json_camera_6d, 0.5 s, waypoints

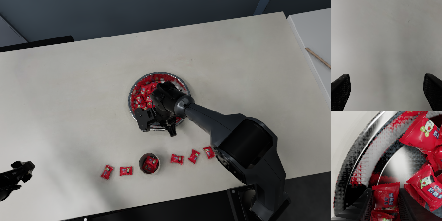R -2 32 771, 1 32 95, -33 -89 31, 29. L -413 178 577, -11 -10 99, 81 -58 3, 84. Camera 760, -1 -31 -95
{"right": {"position": [-0.002, 0.032, 0.771], "rotation": [-0.943, 0.319, -0.095, -0.333, -0.891, 0.309], "gripper": 0.029}, "left": {"position": [-0.413, 0.178, 0.577], "rotation": [-0.571, -0.808, -0.144, 0.814, -0.581, 0.034], "gripper": 0.084}}

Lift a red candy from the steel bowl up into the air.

{"right": {"position": [-0.004, 0.033, 0.772], "rotation": [-0.941, 0.324, -0.095, -0.337, -0.888, 0.311], "gripper": 0.019}, "left": {"position": [-0.413, 0.179, 0.577], "rotation": [-0.561, -0.816, -0.138, 0.821, -0.570, 0.035], "gripper": 0.074}}
